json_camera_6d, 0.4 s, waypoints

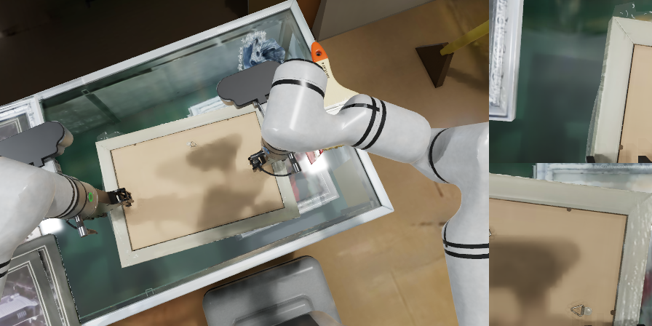R 51 -4 717, -1 20 98, 91 -40 9, 43. L -243 82 701, 1 19 98, 92 -40 7, 44. Camera 755, 0 -20 -98
{"right": {"position": [0.051, -0.004, 0.717], "rotation": [-0.410, -0.894, 0.178, 0.912, -0.400, 0.091], "gripper": 0.043}, "left": {"position": [-0.243, 0.082, 0.701], "rotation": [-0.403, -0.898, 0.176, 0.915, -0.398, 0.066], "gripper": 0.044}}

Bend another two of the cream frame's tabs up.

{"right": {"position": [0.055, -0.016, 0.719], "rotation": [-0.281, -0.941, 0.189, 0.959, -0.273, 0.068], "gripper": 0.044}, "left": {"position": [-0.252, 0.076, 0.702], "rotation": [-0.280, -0.942, 0.184, 0.960, -0.276, 0.049], "gripper": 0.044}}
